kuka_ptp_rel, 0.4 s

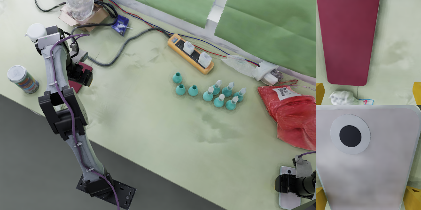R joints -35 104 63 -52 1 -45, 244 -400 14, -4 2 -100, 17 -98 -3, 75. L joints 39 129 115 -78 0 37, 333 500 81, -3 -2 -100, 3 -100 2, 92. Camera 36 39 1049, 31 12 -94, 36 -93 0

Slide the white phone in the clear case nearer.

R: PTP_REL {A1 14.44, A2 -8.02, A3 -0.49, A4 -5.82, A5 -0.13, A6 20.72}
R: GRIP(34.3)
L: PTP_REL {A1 -1.74, A2 -6.54, A3 -5.88, A4 -1.24, A5 0.03, A6 -4.06}
L: GRIP(93.0)
